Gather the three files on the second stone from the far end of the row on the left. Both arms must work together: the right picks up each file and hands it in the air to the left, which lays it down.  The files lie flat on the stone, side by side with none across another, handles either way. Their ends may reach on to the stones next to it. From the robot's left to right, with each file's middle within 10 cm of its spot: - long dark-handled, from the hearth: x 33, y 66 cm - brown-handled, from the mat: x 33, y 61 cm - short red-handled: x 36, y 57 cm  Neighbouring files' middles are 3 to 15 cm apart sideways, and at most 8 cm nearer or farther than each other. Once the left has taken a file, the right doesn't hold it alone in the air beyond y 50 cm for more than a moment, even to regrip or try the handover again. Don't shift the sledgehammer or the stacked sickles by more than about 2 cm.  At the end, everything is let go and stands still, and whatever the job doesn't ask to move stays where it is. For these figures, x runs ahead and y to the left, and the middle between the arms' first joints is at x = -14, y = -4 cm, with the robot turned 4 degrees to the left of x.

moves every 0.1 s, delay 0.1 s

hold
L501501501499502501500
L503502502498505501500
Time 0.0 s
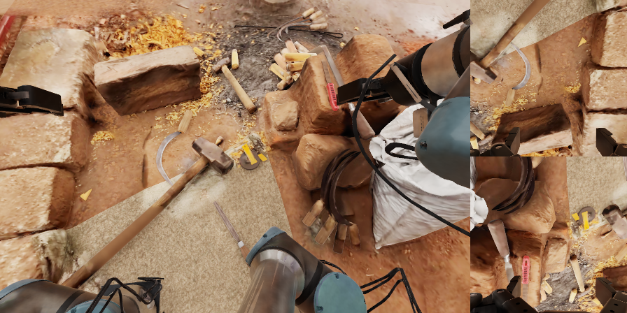C562 R568589331496588548401501489088 L413590316494588546401499489087

L505503504496509502500
L507504506494514503500
L508505507493518503500
L509506509492521504500
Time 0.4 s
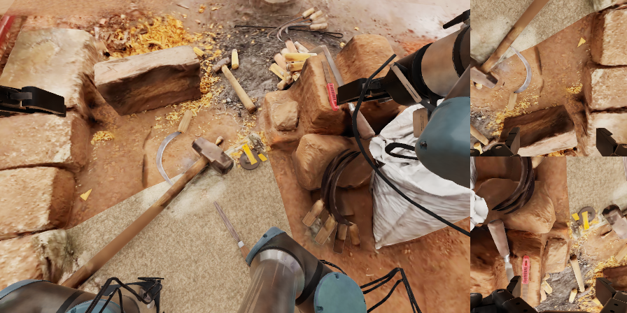C562 R568589331496588548401501489088 L415591317496590544400496497087

L511507510491525504500
L512508512491528504500
L513508514490531503500
L514509515490533502500
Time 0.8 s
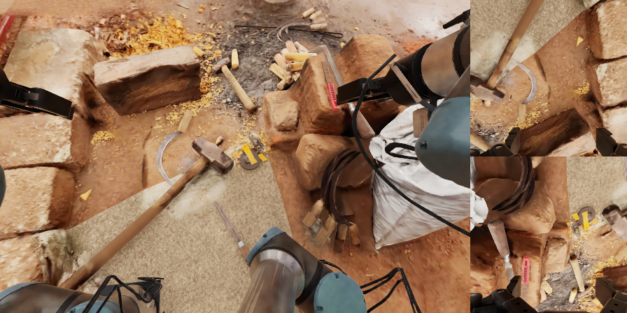C562 R568589331496588548401501489088 L417593319501593537402493519087

L514509517490536502500
L514510518491537500500
L514510519492539499500
L514511520493540498500
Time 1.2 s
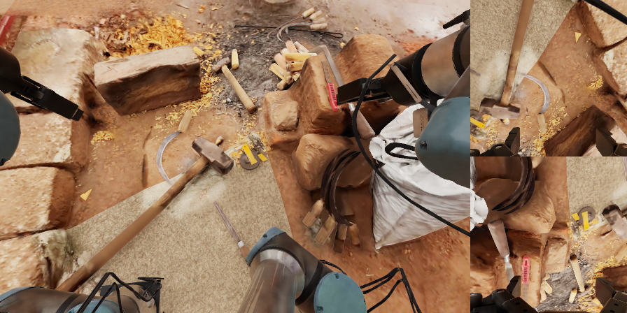C562 R568589331496588548401501489088 L420595323508595529410495544087

L514511521494540496500
L513511522496540495500
L512510523497539494500
L511510523499539493500
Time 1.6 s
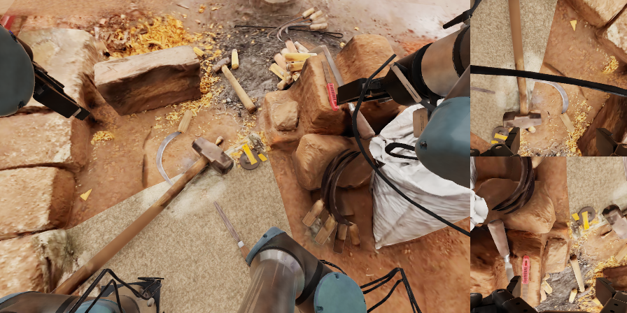C562 R568589331496588548401501489088 L424598328520596518433500574087

L509509523500537492500
L508509523501536491500
L507508523502534490500
L506508523503532490500
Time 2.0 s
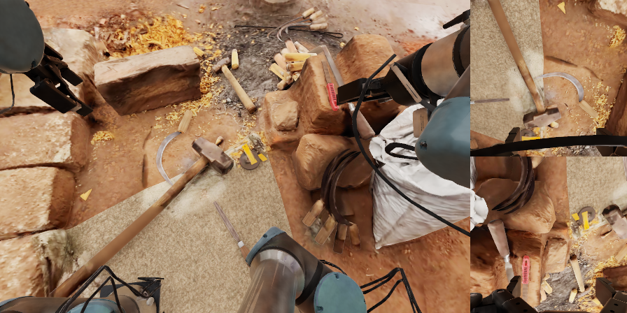C562 R568589331496588548401501489088 L426601334531595509459504591087

L505508522504529490500
L504507521505526490500
L503506519505523491500
L502505517505520492500
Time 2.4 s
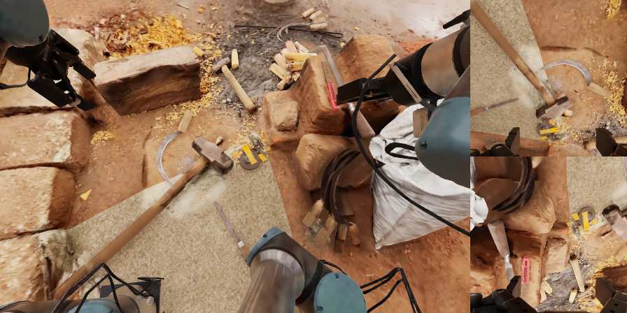C562 R568589331496588548401501489088 L428603339540592504482504598087

L501504515505516493500
L500503512504513494500
L500502509503509495500
L500502506502506497500
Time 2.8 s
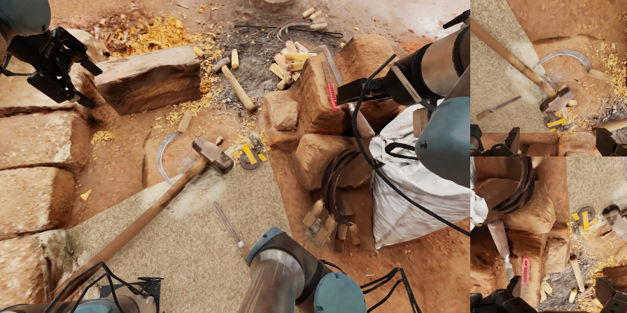C562 R568589331496588548401501489088 L428604342545589502495501600087

L500501504501503498500
L500500502
hold
hold
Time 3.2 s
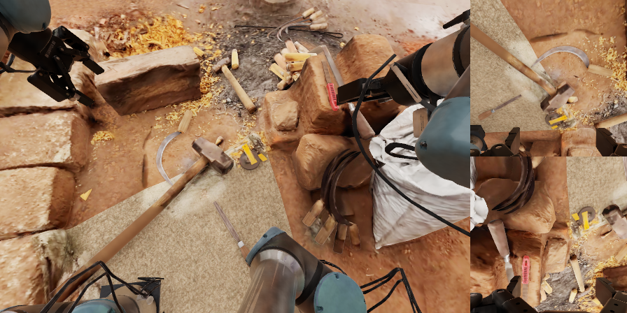C562 R568589331496588548401501489088 L428604343547588501498500600087

hold
R510508508
R534529527498498500500
R565560549496496500500
R590590562494494500500
R578579552495494500500
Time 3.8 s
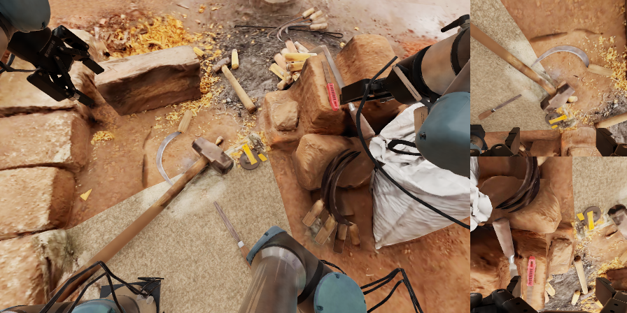C562 R578597339495588546401501487088 L428604343547588501498500600087

R579588547495494500500
R563576534496495501500
R545556523497496501500
R529537513498498501500
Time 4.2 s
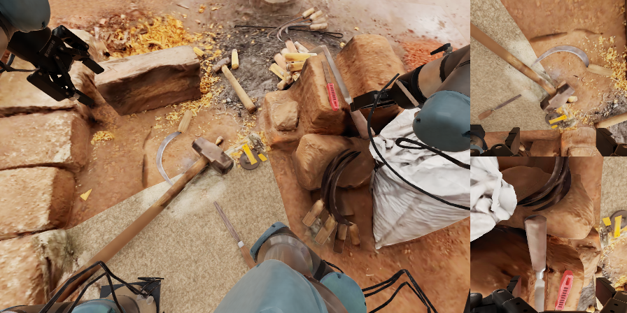C562 R596617349493590542402500482088 L428604343547588501498500600087

R516521507
R508510503
R504505502
R502502501
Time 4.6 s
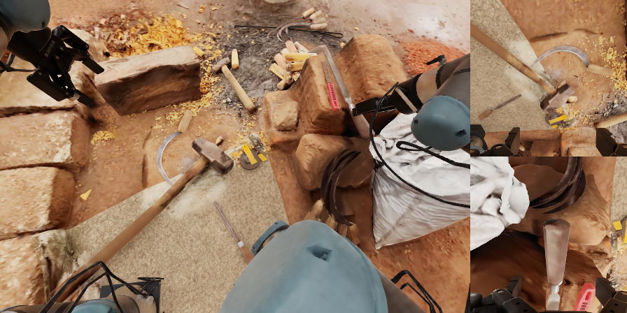C562 R600622351492591541402500481088 L428604343547588501498500600087

hold
hold
hold
R500505502500499500460
R499508503500499500460
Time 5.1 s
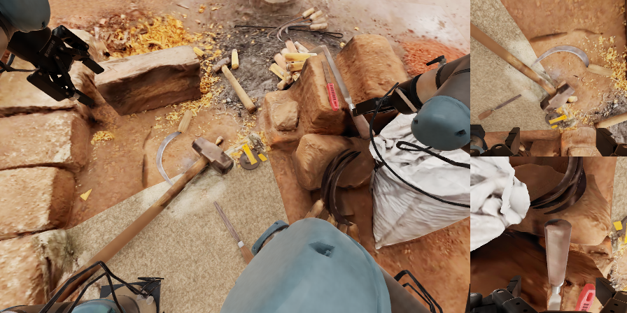C562 R600622351492591541402500481088 L428604343547588501498500600087

R499511505500499500460
R498512505
R498512505500499500469
R498511505500500500485
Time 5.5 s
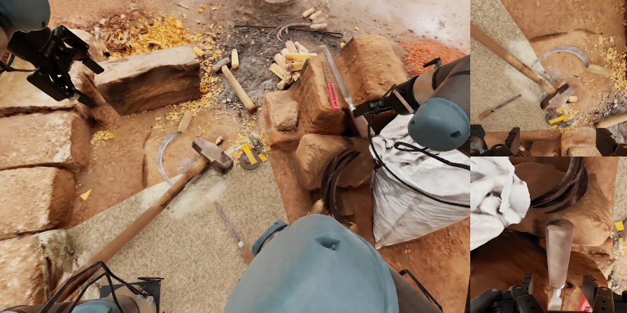C562 R600625352492591541402500481048 L428604343547588501498500600087

R498510504
R499510504
R499509503
R499508503
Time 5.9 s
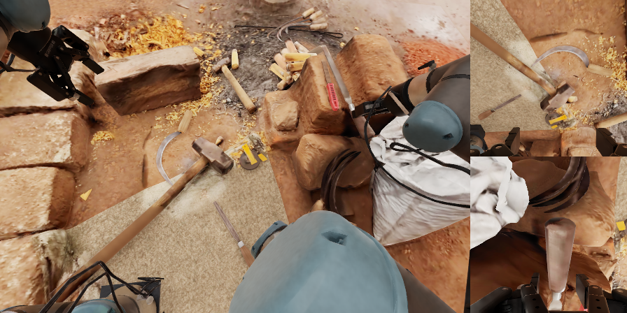C562 R600627353492591541402500481047 L428604343547588501498500600087

R499508503
R499507503
R499506503500499500500
R499505503
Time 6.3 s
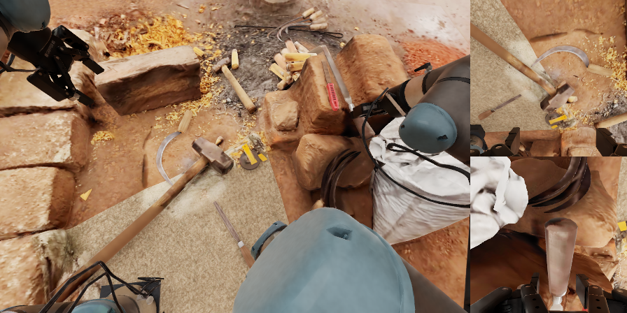C562 R600629354492591541402500481047 L428604343547588501498500600087

R500500500500500500500
hold
R500499499
R500499498
R500499497
R500499497
R499499498
hold
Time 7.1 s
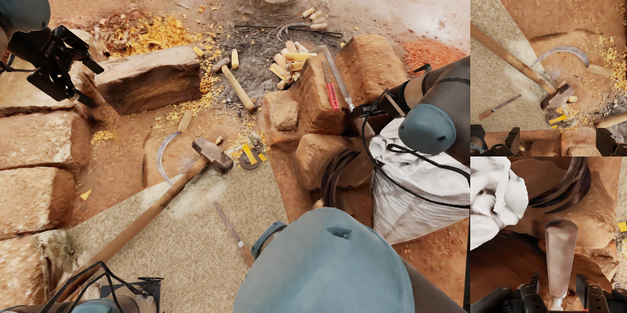C562 R600629353492591541402500481047 L428604343547588501498500600087

hold
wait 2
R500501499500500500489
R500502499500500500489
R500502499500500500489
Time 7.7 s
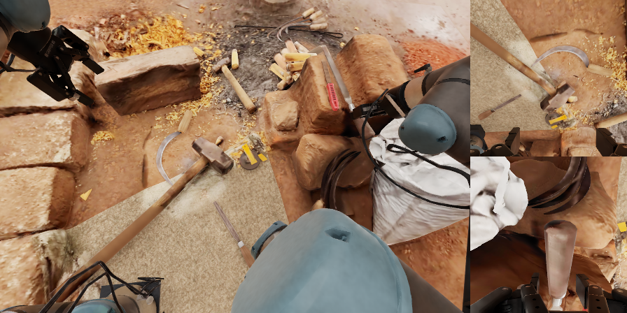C562 R600629353492591541402500481047 L428604343547588501498500600087

R500503499
R501503499500500500494
R501503499
R501503499
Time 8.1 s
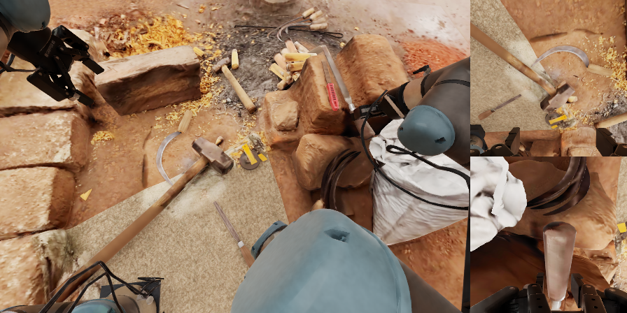C562 R599630353491591541402499481036 L428604343547588501498500600087

R501503499
R501503499
R501503499501499500500
R501503499
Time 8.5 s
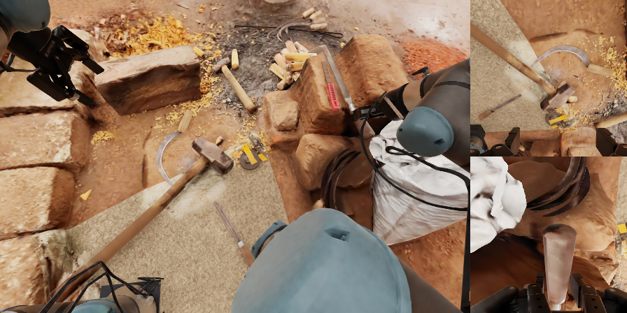C562 R599630352491591541402499481036 L428604343547588501498500600087

R501503500
R501503500
R501503499
R501503499
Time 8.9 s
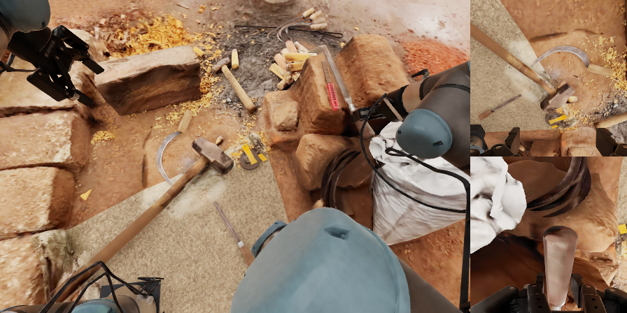C562 R599631352491591541402499480036 L428604343547588501498500600087

R501503499
R501502500
R500501500
hold
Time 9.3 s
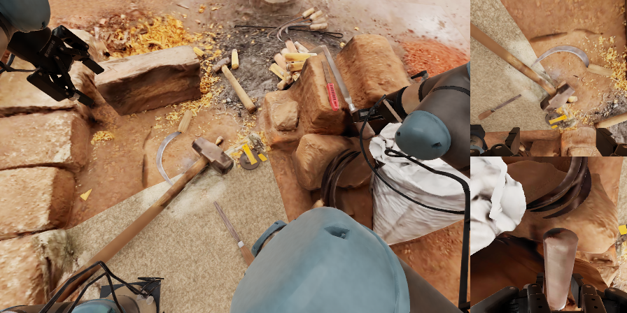C562 R599632352491591541402499480036 L428604343547588501498500600087

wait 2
R501499501500500499464
R501500501500500499464
R501500500500500499464
R501500500
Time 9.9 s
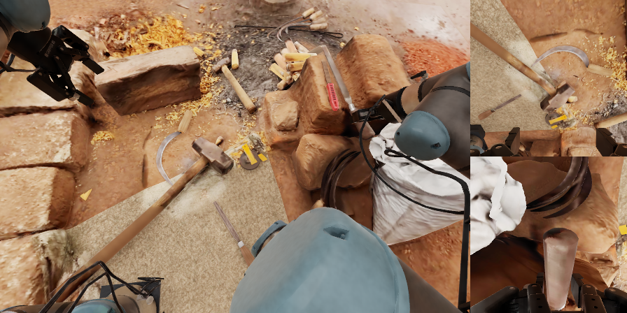C562 R600632352491591542402500480027 L428604343547588501498500600087

R500500500500500500473
R500500500500500500475
R500500500500500500475
R500500500500500500475
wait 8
R500489500
R500477500
R500464500
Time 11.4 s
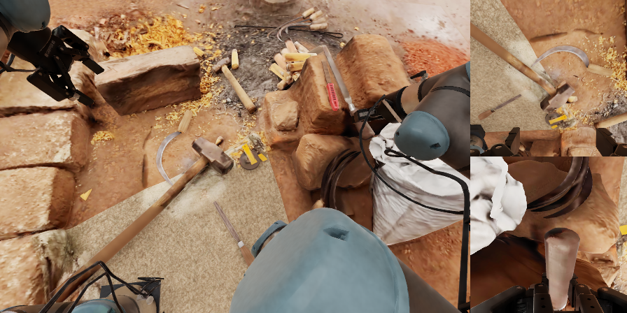C562 R600631352491591541402500480025 L428604343547588501498500600087

R501453500
R500461500
R500472500
R500483500
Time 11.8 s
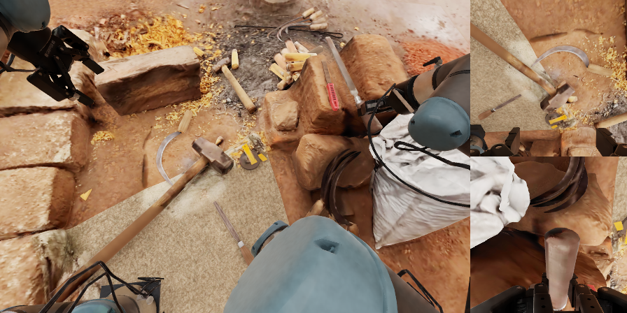C562 R600622352491591541402500480025 L428604343547588501498500600087

R500491500
R500495500
R500497500
hold
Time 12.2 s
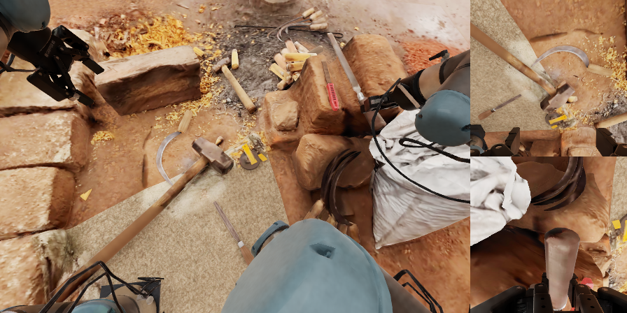C562 R599619352491591541402500480025 L428604343547588501498500600087

hold
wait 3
R496500503500498500490
R484499509500494500490
R465498518499488500490
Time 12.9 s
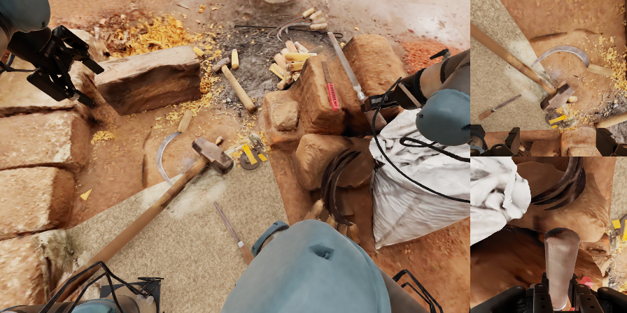C562 R599619352491591542402500479025 L428604343547588501498500600087

R441496528499480500490
R414494536499472500490
R387493541499464500490
R362492540499458499490
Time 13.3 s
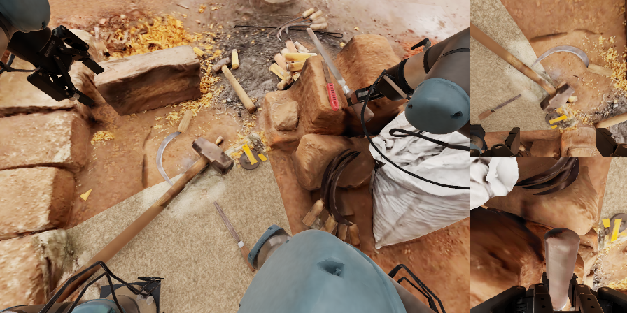C562 R587618358486591539406500466025 L428604343547588501498500600087

R386494530499466499490
R370494524499463499490
R354495514499459499490
R381496509499467499490
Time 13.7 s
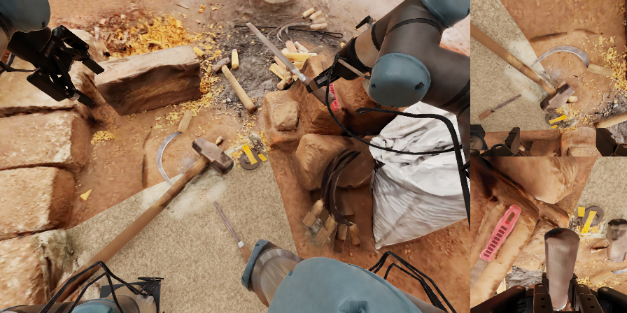C562 R557616367475591533421500438025 L428604343547588501498500600087

R362496499499462499490
R397498496499472500490
R376498486499467500490
R359498474499462500490
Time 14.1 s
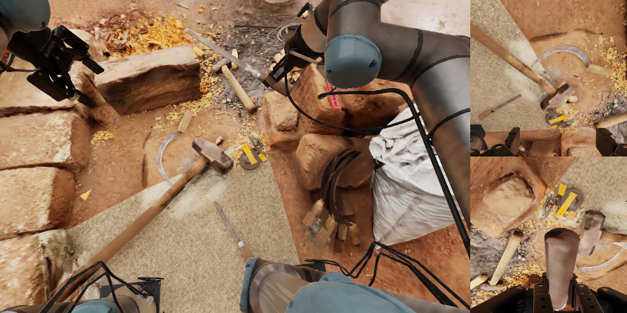C562 R524615368467592522445500416025 L428604343547588501498500600087

R384499476499469500490
R371500464499466499490
R369500454500465499490
R397501460500472499490
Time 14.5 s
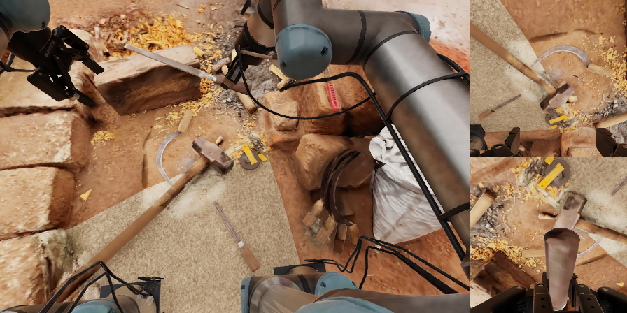C562 R493614362462592512471500404025 L428604343547588501498500600087

R396501453500471499490
R404502451500473499490
R413502451500475500490
R431502459499480500490
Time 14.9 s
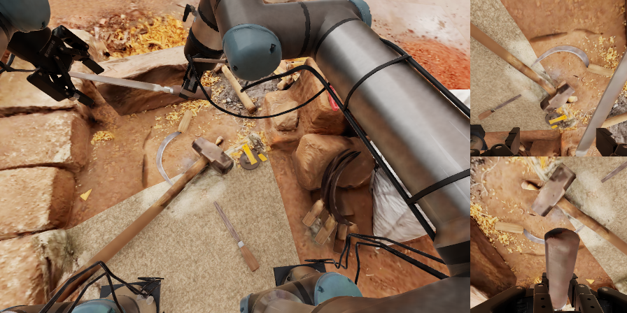C562 R468614351461592503494500400025 L428604343547588501498500600087

R453502471499487500490
R472501482499492500490
R485501490500496500490
R493501495
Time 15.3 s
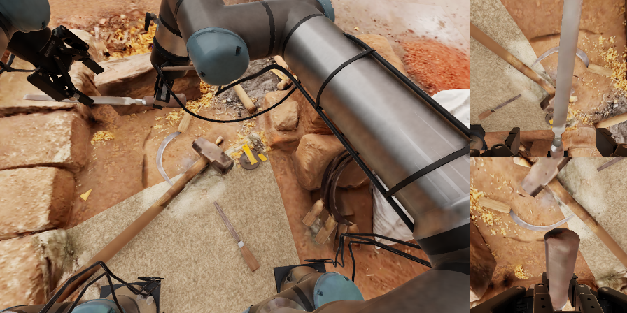C562 R457614344461592498505500400025 L428604343547588501498500600087

R497501498
R499501499
hold
hold
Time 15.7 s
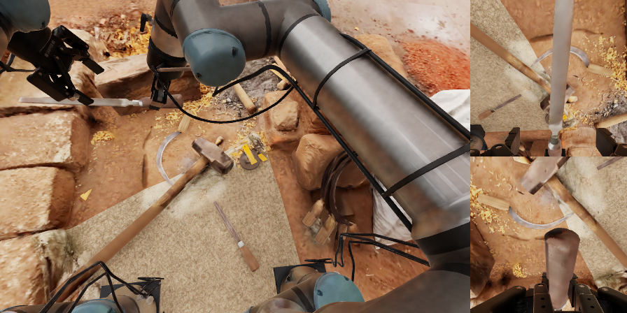C562 R456615344461592498506500400025 L428604343547588501498500600087

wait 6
R497493500
R495487500500499501490
R492479500500499502490
R490473500
R488470500499499503490
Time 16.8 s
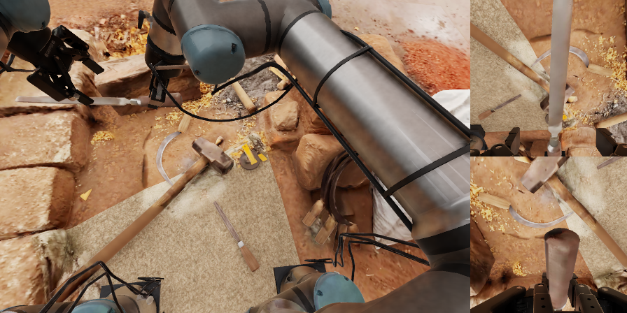C562 R455611344460592498506501400025 L428604343547588501498500600087

R488469500499499503490
R490476500499499503490
R493484500
R496491500
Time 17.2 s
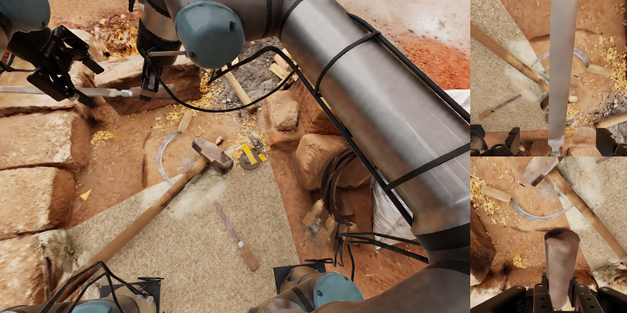C562 R453605344458591497507500400025 L428604343547588501498500600087

R498496500
hold
hold
hold
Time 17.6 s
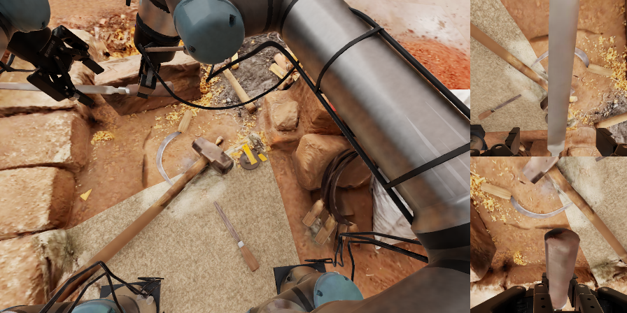C562 R452603343457590497508500400025 L428604343547588501498500600087

L500500500500500500460
L500500500500500500460
L500500500500500500460
hold
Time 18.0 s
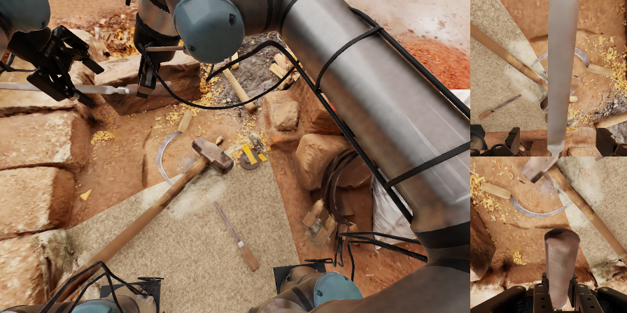C562 R452603344457590497508500400025 L428604343547588501498500600077

L500500500500500500460
L500500500500500500460
L500500500500500500460
L500500500500500500460
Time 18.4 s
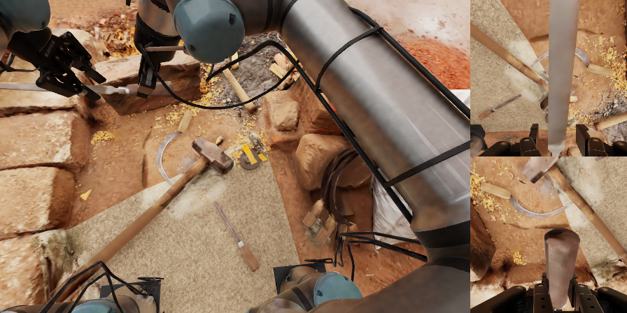C562 R452603344457590497508500400025 L428604343547588501498500600041

L500501500500500500460
L500500500500500500471
L500500500500500500478
L500500500500500500478
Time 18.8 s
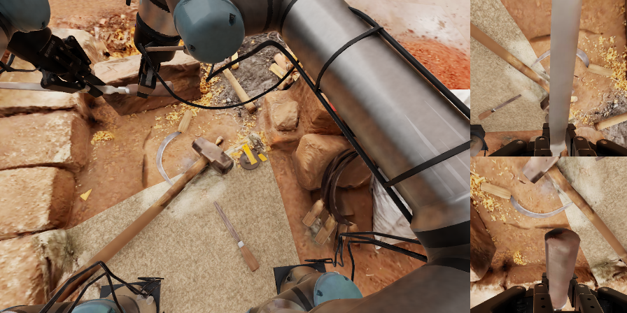C562 R452603344457590497508500400025 L428604343547588501498500600022

L500500500500500500478
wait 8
R500500500500500500529
R500500500500500500529
R503493500500500500529
